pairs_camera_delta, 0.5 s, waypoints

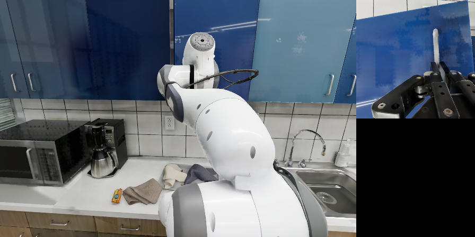R 44 -155 837, -6 17 98, -100 3 -7, 8. Camera 781, 0 -96 -29

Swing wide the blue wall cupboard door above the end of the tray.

position x=+116 y=+41 z=-136 rotation rx=+1.7 ry=-11.3 rz=-2.4 grip=-8
